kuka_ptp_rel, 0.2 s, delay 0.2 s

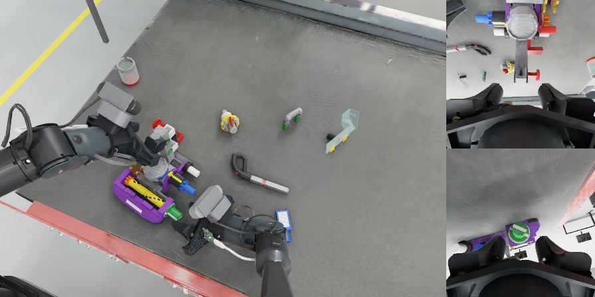R joints 12 109 -52 -100 -58 63, 312 -39 48, 7 86 -50, -94 23 27, 39. L joints -30 92 -82 19 44 -30, 398 71 209, 67 -18 -72, 24 97 -2, 51. Camera 131 -195 760, 46 17 -87, 35 -94 0

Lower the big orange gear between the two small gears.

R: PTP_REL {A1 -1.06, A2 -3.21, A3 1.25, A4 2.06, A5 1.63, A6 -1.72}
R: GRIP(40.6)
L: PTP_REL {A1 1.19, A2 -4.30, A3 4.71, A4 3.10, A5 -2.00, A6 -3.73}
L: GRIP(36.2)
